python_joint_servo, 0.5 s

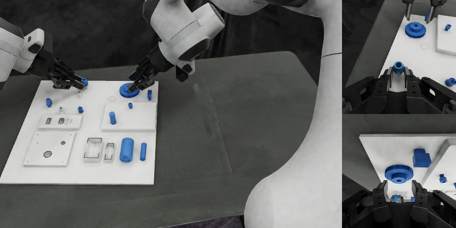R joints -16 44 30 -107 51 150 15, 643 -33 48, 13 69 -71, -98 19 0, 46. L joints 7 49 -6 -90 -54 124 82, 685 137 38, 4 -72 -69, -100 -6 1, 19. Camera -120 -5 707, 67 -13 -73, -18 -98 1
right.servo_j([-0.286, 0.776, 0.515, -1.863, 0.893, 2.611, 0.265])
right.gripper.move(0.046)
left.servo_j([0.120, 0.858, -0.102, -1.571, -0.936, 2.171, 1.431])
left.gripper.move(0.019)

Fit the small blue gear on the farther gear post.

right.servo_j([-0.265, 0.801, 0.511, -1.843, 0.886, 2.629, 0.271])
left.servo_j([0.120, 0.869, -0.104, -1.564, -0.935, 2.176, 1.437])
left.gripper.move(0.000)
